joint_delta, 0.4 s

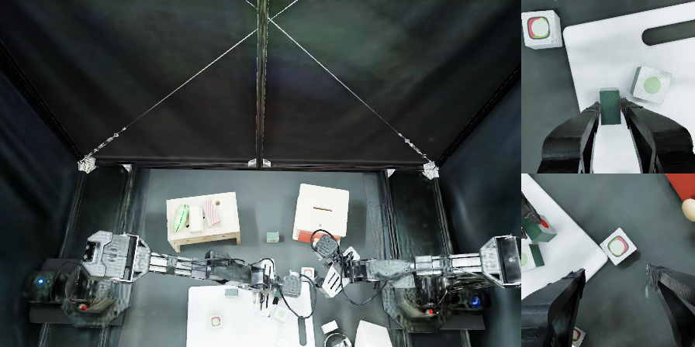R joints -5 -21 58 -18 23 51, 47 -178 79, 16 48 -86, 77 -61 -20, 60. L joints 0 23 5 -4 35 7, -6 -54 49, -4 -43 -90, -100 9 0, 20. Camera -217 3 1228, 45 -1 -89, 1 -100 1

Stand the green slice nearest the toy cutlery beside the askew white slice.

L461455487489578532480
